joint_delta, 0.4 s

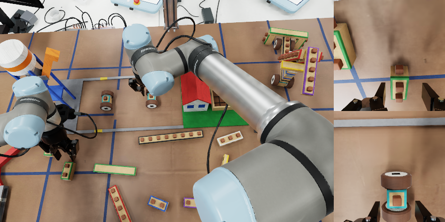R joints 117 -47 70 -114 -90 25, 612 86 75, 0 0 -100, 3 -100 0, 48. L joints -73 -99 -122 -72 99 19, 358 387 64, -41 3 -91, -8 -100 0, 51. Camera 192 -19 828, 41 5 -91, 0 -100 -5

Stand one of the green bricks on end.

R500500500500500500501 L502491509480507500500
